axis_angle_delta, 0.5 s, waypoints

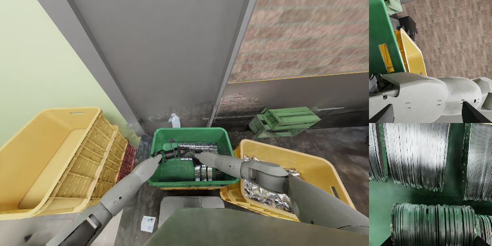R 436 -60 285, 1 -1 -100, 17 -99 1, 49. L 436 43 610, 25 -97 5, -26 -1 97, 60. Base. Camera 160 62 1285, 60 0 -80, 0 -100 0

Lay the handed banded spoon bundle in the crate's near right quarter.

right position: -0.4 0.1 -0.2; rotation: 0.28 0.83 0.48 0.4; gripper: 6.5
left position: 0.0 0.0 0.0; gripper: 6.0
base: 0.0 0.0 0.0
